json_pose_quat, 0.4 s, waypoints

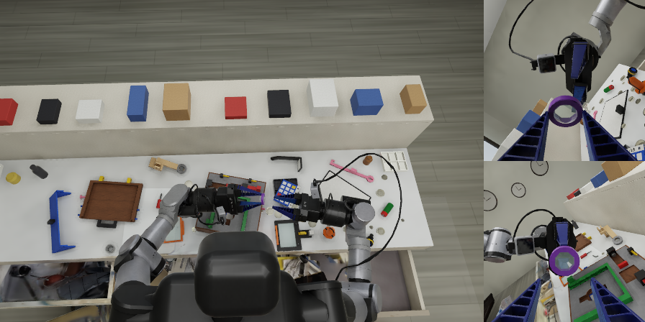R 350 -166 235, 27 96 2, 81 -22 -54, 55. L 362 -108 236, -12 -97 19, -56 -9 -82, 39. Camera -1 -26 1341, 42 -2 -91, -4 -100 1
{"right": {"position": [0.350, -0.166, 0.235], "rotation": [0.575, -0.654, -0.247, -0.424], "gripper": 0.055}, "left": {"position": [0.362, -0.108, 0.236], "rotation": [0.266, 0.142, -0.620, 0.725], "gripper": 0.039}}

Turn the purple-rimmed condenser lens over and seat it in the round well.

{"right": {"position": [0.360, -0.135, 0.239], "rotation": [0.578, -0.651, -0.249, -0.425], "gripper": 0.056}, "left": {"rotation": [0.266, 0.143, -0.619, 0.725], "gripper": 0.000}}
